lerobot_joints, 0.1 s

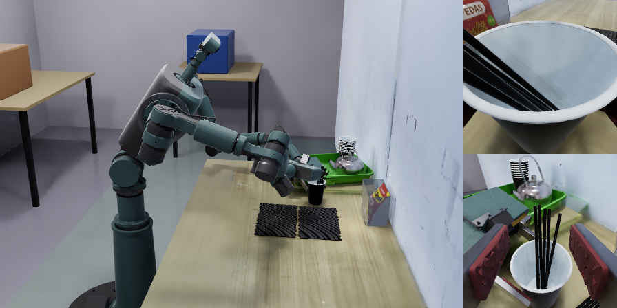R joints 15 78 139 80 -55 -41 -34, 741 11 152, 63 74 -26, 76 -65 -1, 40. L joints -143 -95 119 -82 -57 50 56, 762 42 65, 32 -88 -34, -94 -34 -1, 67. Base. Camera 388 -1814 881, 2 94 -34, 100 -3 0
{"right_j1.pos": 14.8, "right_j2.pos": 78.2, "right_j3.pos": 139.4, "right_j4.pos": 79.7, "right_j5.pos": -54.5, "right_j6.pos": -41.0, "right_j7.pos": -34.4, "right_grip.pos": 46, "left_j1.pos": -143.3, "left_j2.pos": -94.7, "left_j3.pos": 119.0, "left_j4.pos": -82.1, "left_j5.pos": -57.1, "left_j6.pos": 50.2, "left_j7.pos": 55.8, "left_grip.pos": 78, "forward.pos": 0.0, "left.pos": 0.0, "turn_left.pos": 0.0}

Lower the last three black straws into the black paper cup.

{"right_j1.pos": 15.3, "right_j2.pos": 77.9, "right_j3.pos": 139.2, "right_j4.pos": 80.6, "right_j5.pos": -54.1, "right_j6.pos": -41.2, "right_j7.pos": -34.8, "right_grip.pos": 47, "left_j1.pos": -143.4, "left_j2.pos": -94.7, "left_j3.pos": 119.1, "left_j4.pos": -82.5, "left_j5.pos": -56.9, "left_j6.pos": 50.4, "left_j7.pos": 55.3, "left_grip.pos": 77, "forward.pos": 0.0, "left.pos": 0.0, "turn_left.pos": 0.0}
